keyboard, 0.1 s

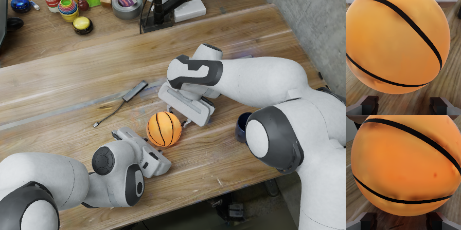R 15 971 462, -38 78 -50, -78 2 62, 53. L -71 963 353, 37 82 44, 76 0 -65, 54. Camera 1014, 0 90 44, 100 0 0

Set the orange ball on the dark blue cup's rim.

R> a2 r2 s3 z2 L> d2 r2 w3 z2
